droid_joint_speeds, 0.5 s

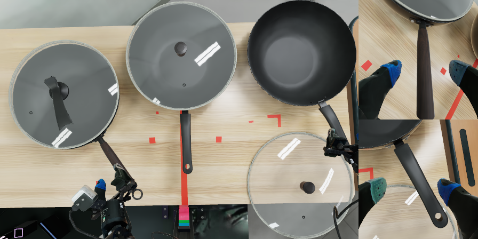R joints 1 63 -11 60 64 15 -27, 309 -448 141, 64 -9 -77, -14 -99 0, 69. L joints 40 3 2 121 -31 33 16, 211 195 140, 71 28 -65, 61 -71 36, 65. Camera 294 -9 851, 9 1 -100, -2 -100 -2

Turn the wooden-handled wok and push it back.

[0.12, -0.03, -0.04, -0.14, -0.06, 0.06, 0.00, 0.27, 0.04, -0.05, 0.07, -0.01, -0.09, 0.04, -0.12, 0.30]
